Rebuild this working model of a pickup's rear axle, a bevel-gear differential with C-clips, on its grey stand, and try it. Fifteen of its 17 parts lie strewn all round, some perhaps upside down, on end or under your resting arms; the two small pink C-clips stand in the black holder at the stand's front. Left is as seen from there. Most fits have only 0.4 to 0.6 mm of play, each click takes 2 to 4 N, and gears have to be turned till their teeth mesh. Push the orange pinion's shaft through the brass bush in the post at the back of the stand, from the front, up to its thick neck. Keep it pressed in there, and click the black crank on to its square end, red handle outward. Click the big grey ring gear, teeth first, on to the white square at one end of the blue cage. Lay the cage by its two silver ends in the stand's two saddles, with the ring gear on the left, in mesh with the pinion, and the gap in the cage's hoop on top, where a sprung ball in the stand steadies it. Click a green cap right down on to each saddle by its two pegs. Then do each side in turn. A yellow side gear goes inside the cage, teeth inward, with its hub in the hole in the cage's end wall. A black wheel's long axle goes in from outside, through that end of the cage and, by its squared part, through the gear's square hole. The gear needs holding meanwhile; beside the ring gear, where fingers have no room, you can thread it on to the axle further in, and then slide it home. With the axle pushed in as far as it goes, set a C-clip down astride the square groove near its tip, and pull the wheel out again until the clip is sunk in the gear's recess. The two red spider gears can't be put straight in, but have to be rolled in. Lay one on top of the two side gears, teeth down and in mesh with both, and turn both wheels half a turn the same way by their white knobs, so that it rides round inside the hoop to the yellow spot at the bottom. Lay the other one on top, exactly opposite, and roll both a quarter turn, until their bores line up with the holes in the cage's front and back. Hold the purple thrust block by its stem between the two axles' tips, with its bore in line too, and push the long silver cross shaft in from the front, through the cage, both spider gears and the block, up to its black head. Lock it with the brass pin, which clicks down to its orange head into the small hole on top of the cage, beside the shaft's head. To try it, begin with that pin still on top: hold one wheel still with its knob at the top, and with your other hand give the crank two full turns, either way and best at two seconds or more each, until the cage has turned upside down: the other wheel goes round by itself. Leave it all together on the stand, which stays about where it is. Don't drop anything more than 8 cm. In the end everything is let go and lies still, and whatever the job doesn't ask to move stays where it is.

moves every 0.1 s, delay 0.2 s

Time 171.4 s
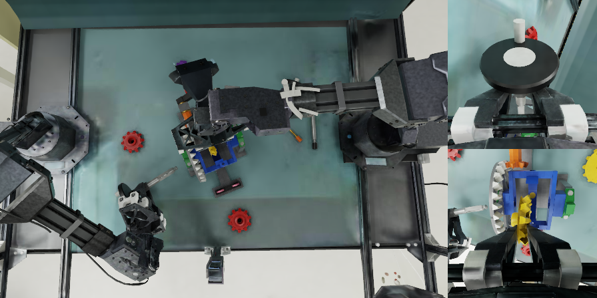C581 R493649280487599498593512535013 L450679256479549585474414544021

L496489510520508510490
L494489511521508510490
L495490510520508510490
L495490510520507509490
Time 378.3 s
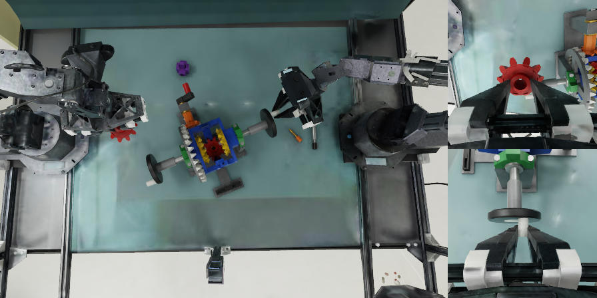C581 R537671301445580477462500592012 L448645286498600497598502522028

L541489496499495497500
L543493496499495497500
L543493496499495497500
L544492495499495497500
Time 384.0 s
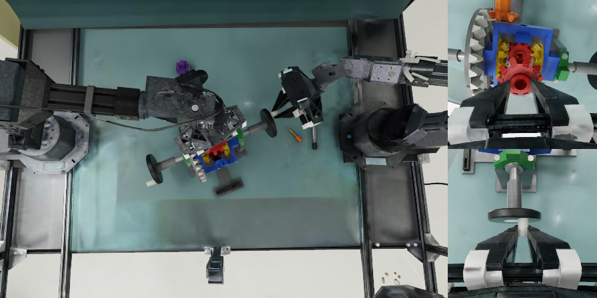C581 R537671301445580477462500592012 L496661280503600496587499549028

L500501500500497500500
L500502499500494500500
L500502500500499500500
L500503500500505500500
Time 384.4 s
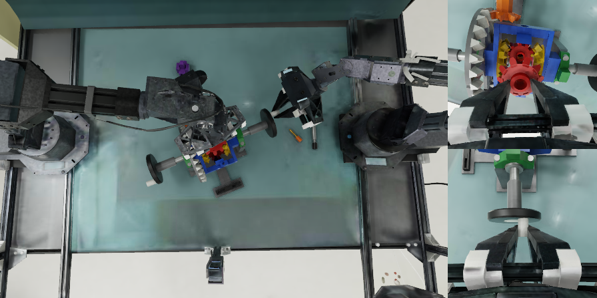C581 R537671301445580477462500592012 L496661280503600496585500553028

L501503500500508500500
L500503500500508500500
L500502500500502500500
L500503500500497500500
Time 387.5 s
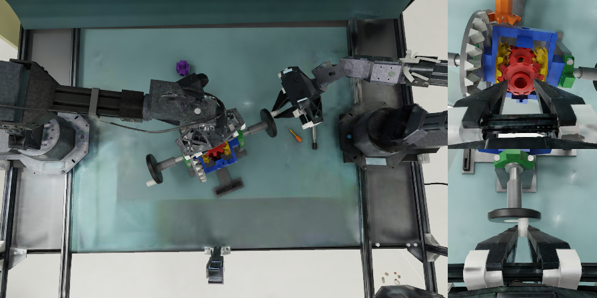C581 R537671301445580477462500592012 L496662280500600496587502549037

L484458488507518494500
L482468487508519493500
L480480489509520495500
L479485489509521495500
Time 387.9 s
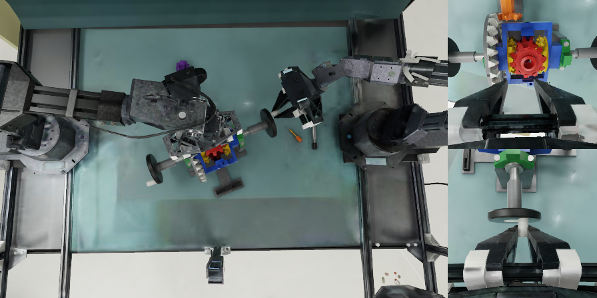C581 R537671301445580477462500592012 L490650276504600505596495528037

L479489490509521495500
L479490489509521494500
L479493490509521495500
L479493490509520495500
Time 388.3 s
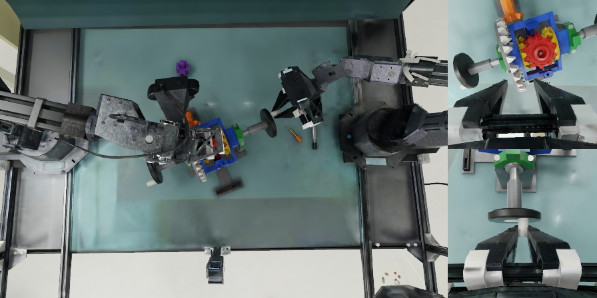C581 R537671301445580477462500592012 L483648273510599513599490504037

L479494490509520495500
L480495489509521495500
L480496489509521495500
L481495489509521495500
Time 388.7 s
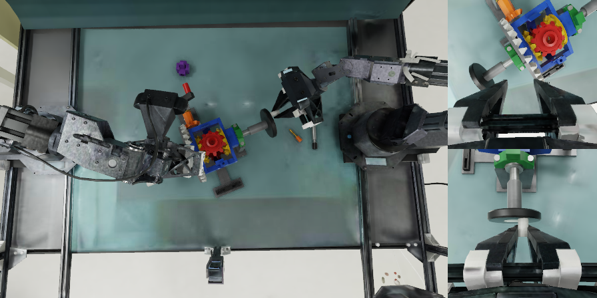C581 R537671301445580477462500592012 L475648269518596520596487477037

L480496489510521495495
L481496489510521495495
L481496489510521495494
L481497489510521496500
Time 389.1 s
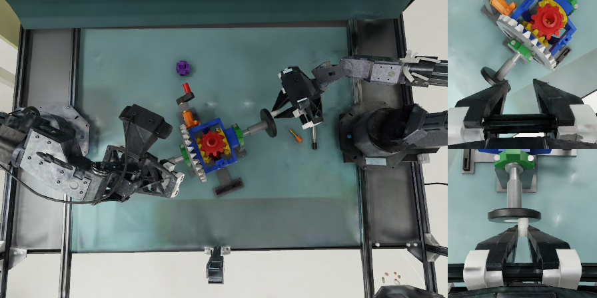C581 R537671301445580477462500592012 L467647264528593524586487451033

L481499489510521496500
L481501488510521496500
L481509489510521496500
L482515489510521496500
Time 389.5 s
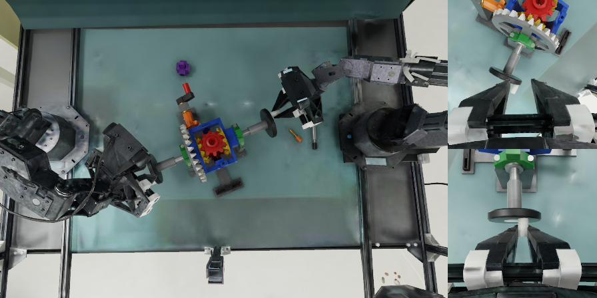C581 R537671301445580477462500592012 L459648260540588526567492427030

L484521488509520496500
L485524489508519496500
L491517493506512497500
L495517496504507498500
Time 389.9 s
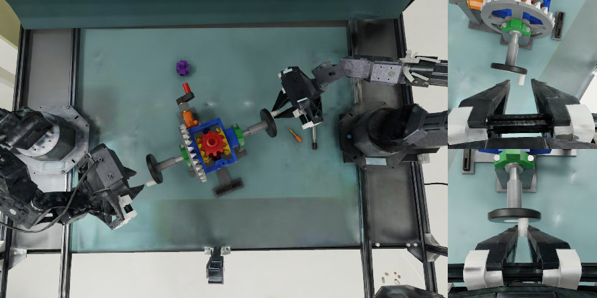C581 R537671301445580477462500592012 L453654256548584525549497413030

L498518499503504499500
L498519499502504499500
L499518498502504499500
L499516498502503500500
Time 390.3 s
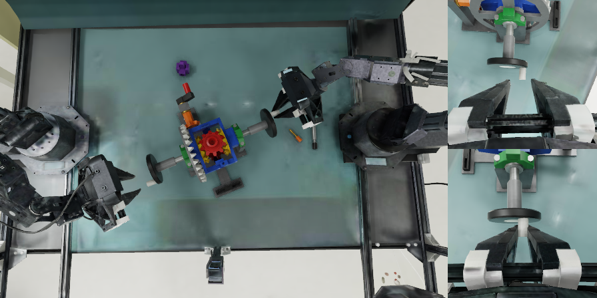C581 R537671301445580477462500592012 L451661255552582524542499409030

L500513498
L500511499502502500500
L500511499
L500511498
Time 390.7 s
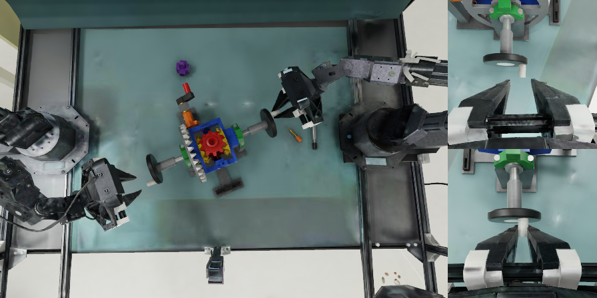C581 R537671301445580477462500592012 L450664255552582523540500408030

L500511499502502500500
L500508500
L500505499
L501503500
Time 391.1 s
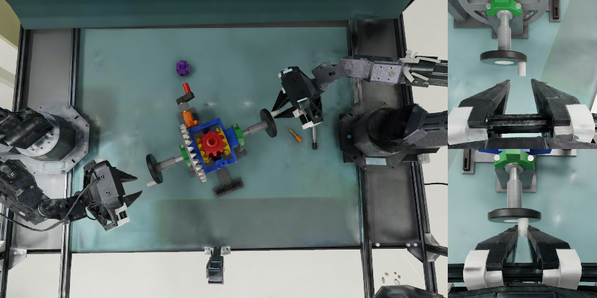C581 R537671301445580477462500592012 L450667255553582523538501408030

L501503500
L501503500
L501503500
hold
hold
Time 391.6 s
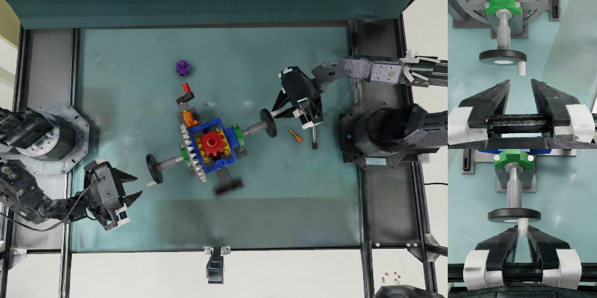C581 R537671301445580477462500592012 L450667255553582523538502408030

hold
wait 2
L505507502
L509513503499500499500
L509513505
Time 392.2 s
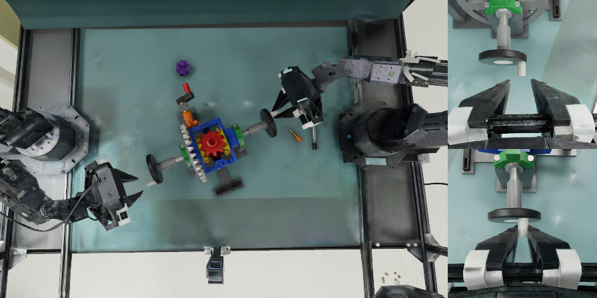C581 R537671301445580477462500592012 L450668254553581523537502407030

L508512507
L508510506
L507510506
L506509507
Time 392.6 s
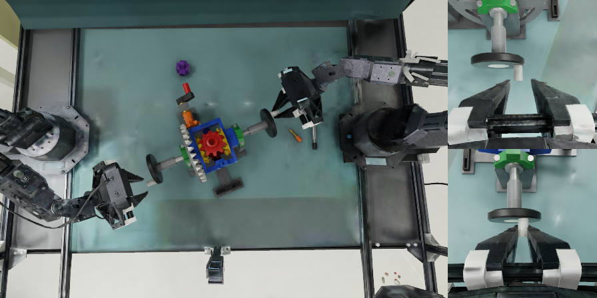C581 R537671301445580477462500592012 L453673255554581522537501407030

L506508506
L505507506
L505507506
L505506506
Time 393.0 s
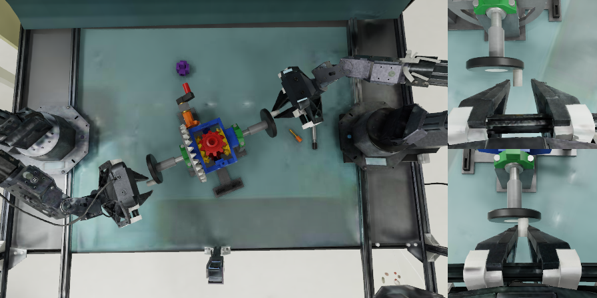C581 R537671301445580477462500592012 L455675255554581522537501407030

L503505506
L502502505
L501501505
L501500504
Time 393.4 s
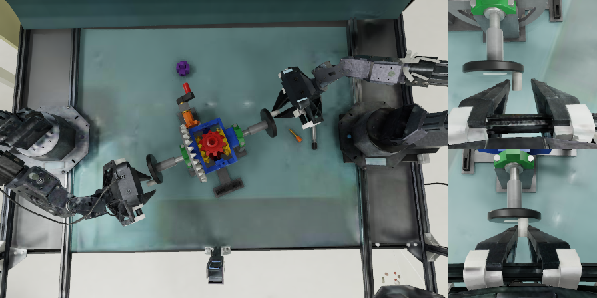C581 R537671301445580477462500592012 L456677256554581522537501407030

L500501505
L501500505
L500500504
hold
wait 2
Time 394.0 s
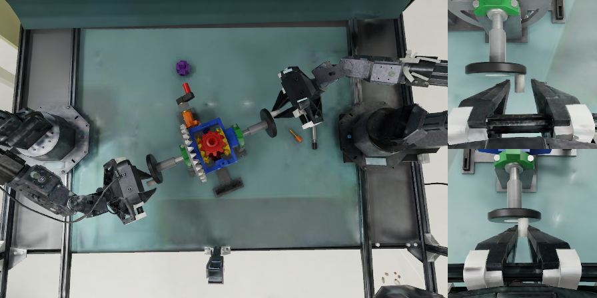C581 R537671301445580477462500592012 L456677257554581523538501407030

L500499500500500500495
L500499500500500500495
L500499500500500500494
L500500500500500500494
L500500500500500500494
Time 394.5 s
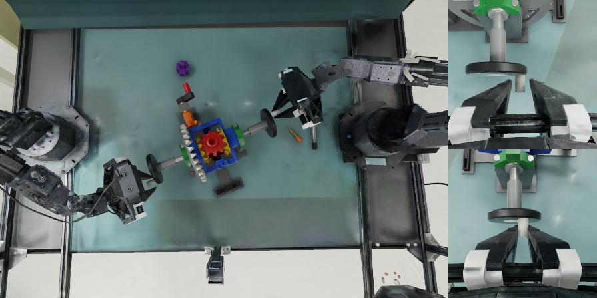C581 R537671301445580477462500592012 L456677257553581523538501408024

L501499500500500500494
L501499500500500500494
L500500500500500500494
L500499499500500500494
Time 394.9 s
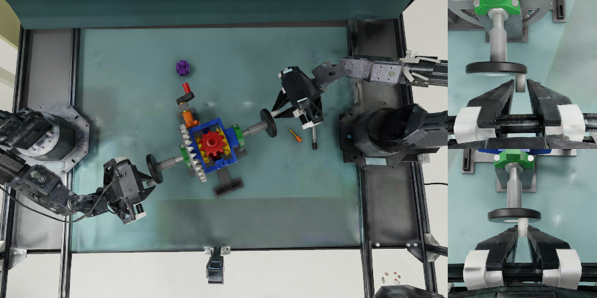C581 R537671301445580477462500592012 L456677257553581523538501408015

hold
hold
hold
hold
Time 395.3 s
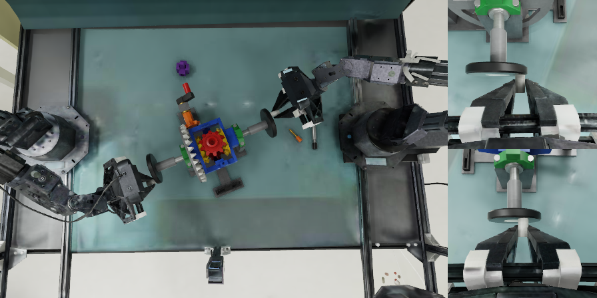C581 R537671301445580477462500592012 L456677257553582523539501408012

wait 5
R498501503 L501497500
R496503504 L501495501
R496503505 L500494501
R496504506 L501493501
R496505507 L500494502
R496505507 L500494502
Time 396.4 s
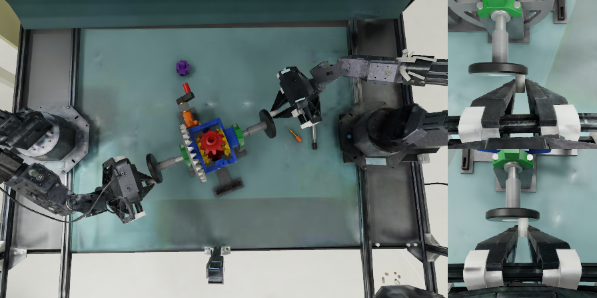C581 R536672302445580477461500592012 L456675258553582523538502408012

R497505506 L500494502
R497506505 L500494503
R497506505 L499495503
R498507504 L499496503
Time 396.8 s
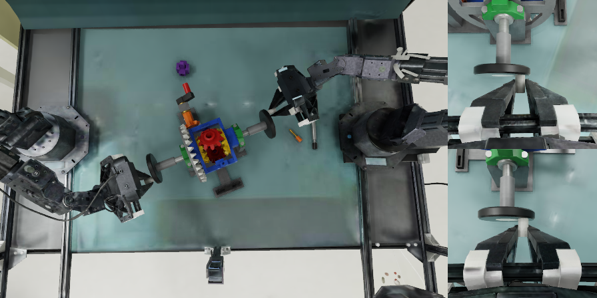C581 R535674304445580477461500592012 L455673259553582523538501408012

R499507504 L499496504
R500508503 L499497505
R500509501 L498498505
R501510501 L497499507
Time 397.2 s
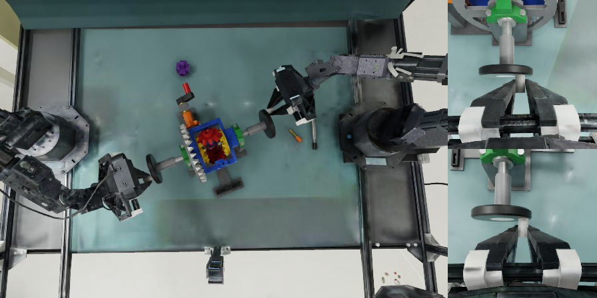C581 R534676305445580477461499592012 L455671259553581523538501408012

R502511500 L497498507
R503511499 L497500509
R504511499 L497500509
R504511498 L497501509
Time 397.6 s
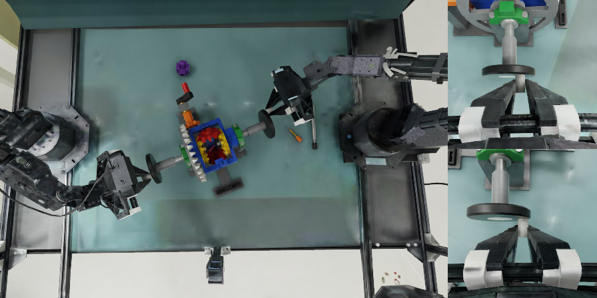C581 R534679305444580477461499592012 L455670261554581522538500407012

R505512497 L497501509
R506512495 L497502509
R506512495 L496502510
R506509496 L497503507
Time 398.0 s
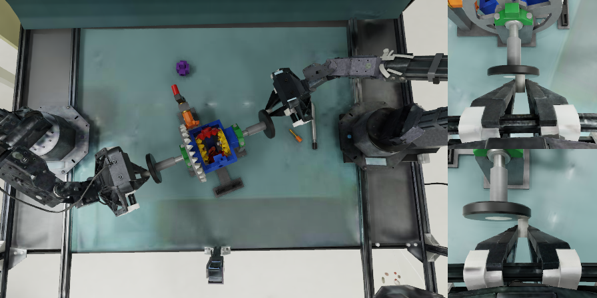C581 R534681305444580478462499592012 L454670262554581522538501407012

R507506498 L496503505
R508505498 L496503504
R508505499 L495503503
R507504499 L495503503
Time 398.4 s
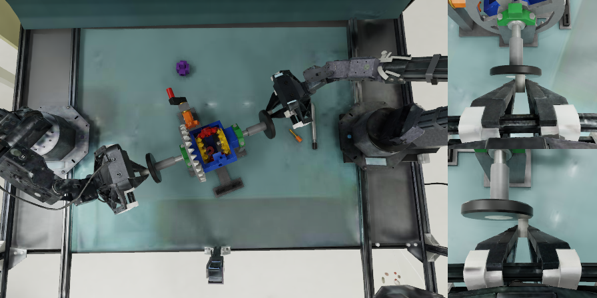C581 R535682304444580477462499592012 L454670263554581522538500407012

R506503500 L495503503
R500500500500500500500 L500500500500500500500
hold
hold
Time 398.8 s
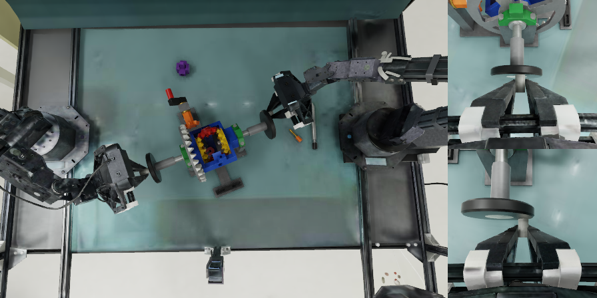C581 R535683304444580477461499592012 L454669263554581522538500407012

hold
L499502503
L499502505
L499503506
L498504509
L497504512
L497504511
L496505512
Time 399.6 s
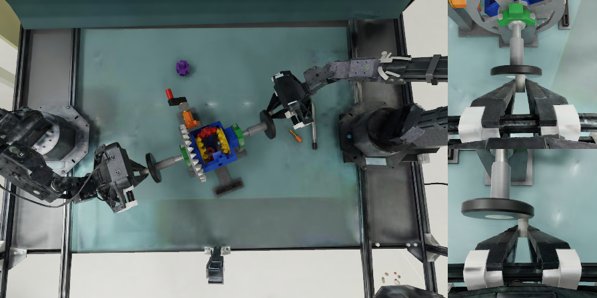C581 R535683304444580477461499592012 L453669264555581520537499407012

L496505513
L497506512
L496507513
L496509513
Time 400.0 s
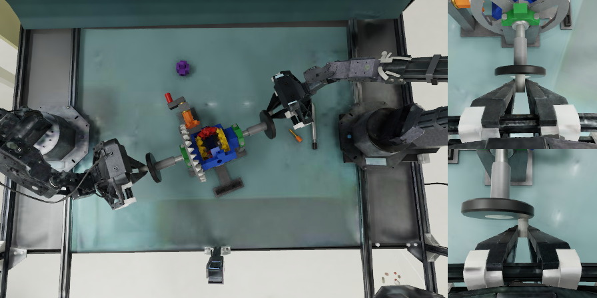C581 R535683304444580477462499592012 L453669265555581520537498407012

L497508512
L496509513502498502500
L496511514502498502500
L496511513502498502500
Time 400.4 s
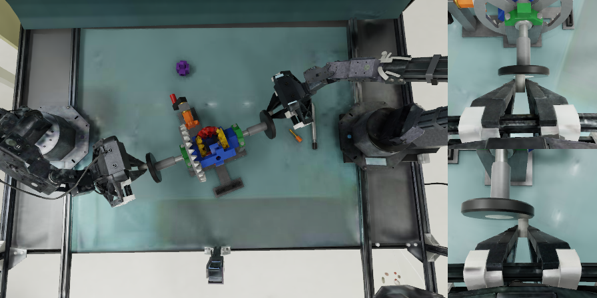C581 R535683304444580477462499592012 L452670267556581520536498407012

L496511513502498502500
L496511510
L497509507
L498508506
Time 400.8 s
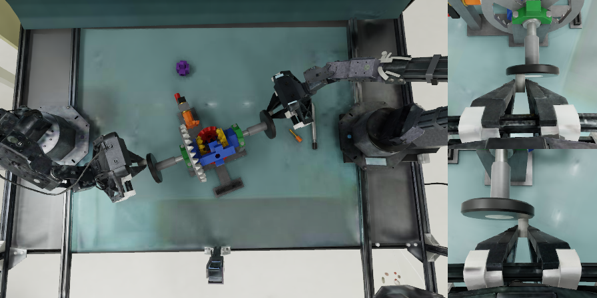C581 R535683304444580477462499592012 L451672270555581522537500407012

L498506504
L498506504
L498506504
L498506504
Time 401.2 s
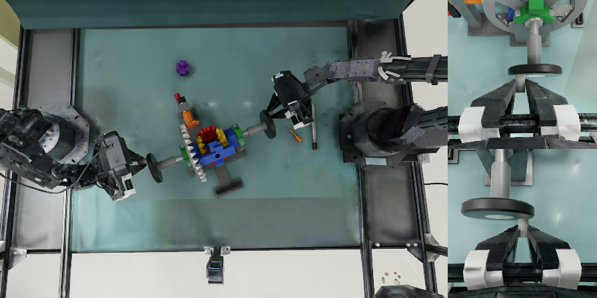C581 R535683304444580477462499592012 L451672270555581522537500407012

L499505503
L499504502
hold
hold
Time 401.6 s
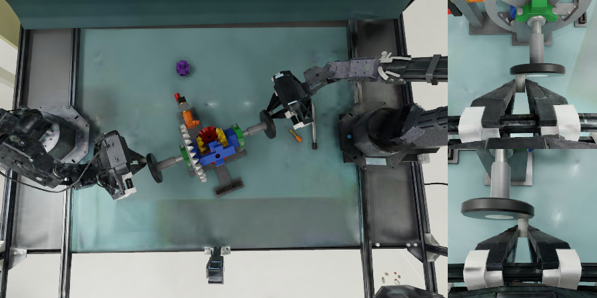C581 R535683304444580477462499592012 L451674271554581522538500407012

hold
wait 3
R501502498 L499502501
R503503496 L498504502
R504505494 L499505502
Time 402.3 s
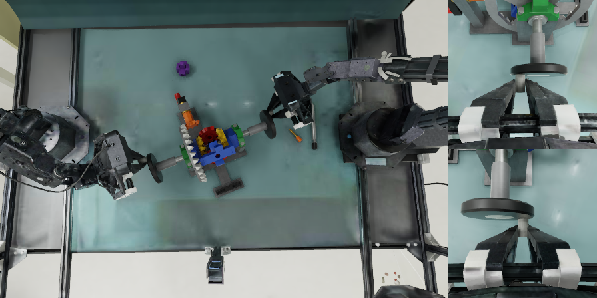C581 R535683304444580477462499592012 L451674271554581522538501407012

R504506494 L498506503
R504507492 L499507502
R505507492 L499507502
R504506493 L500505501
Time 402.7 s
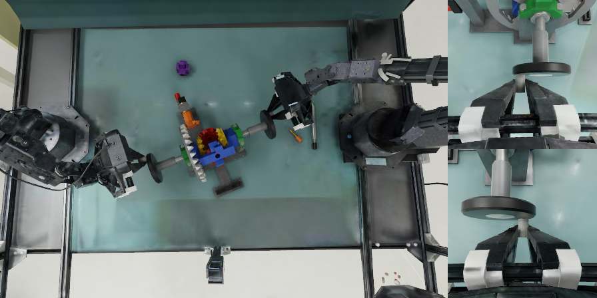C581 R535684304443579478462499593012 L450676272554581522538500407012

R503505494 L500502500
R503503496
R503503495
R503503495
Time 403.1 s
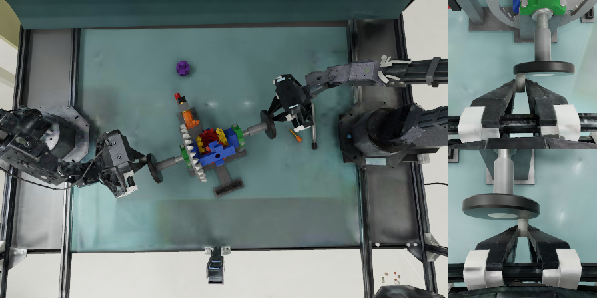C581 R536684303443579478463499593012 L450677272554581522538501407012

R503503495
R502503496
R502502497
R502502498
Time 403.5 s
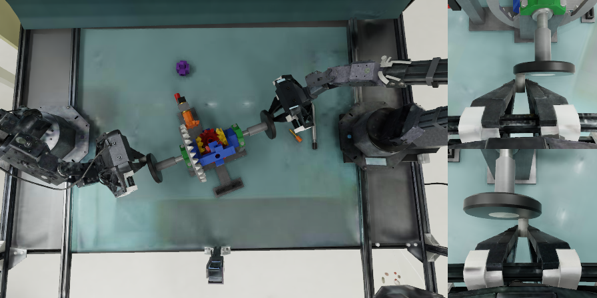C581 R536685302444580478462499593012 L450677272554581522538501407012

hold
hold
hold
hold
